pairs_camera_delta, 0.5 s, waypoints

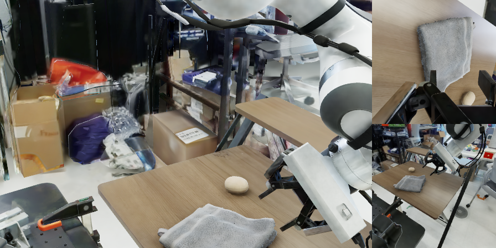R 151 146 798, -51 52 68, -54 -81 21, 58. Camera 592, 0 -92 -40

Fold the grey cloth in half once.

position x=-5 y=+55 z=+62 rotation rx=+4.0 ry=-2.2 rz=+0.8 grip=-1
